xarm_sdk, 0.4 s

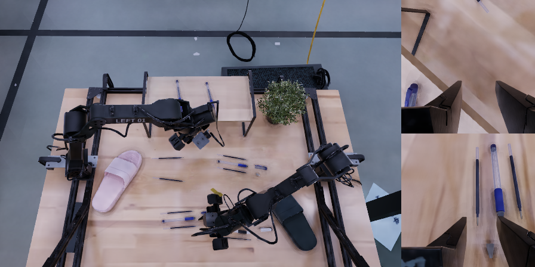R -194 6 43, -7 70 -71, 99 10 1, 25. L 108 19 159, 25 -31 -92, -54 74 -40, 28. Camera -300 20 1051, 41 -1 -91, 0 -100 1
right.set_servo_cartesian([-193.5, 6.3, 42.9, 179.3, -44.8, 96.4])
right.set_gripper_position(270)
left.set_servo_cartesian([108.4, 19.2, 159.4, -156.4, 1.0, -143.1])
left.set_gripper_position(296)

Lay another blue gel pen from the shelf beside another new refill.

right.set_servo_cartesian([-193.7, 6.2, 42.9, 179.3, -44.7, 96.5])
right.set_gripper_position(281)
left.set_servo_cartesian([173.8, 44.7, 189.0, -161.3, 6.5, -154.8])
left.set_gripper_position(301)
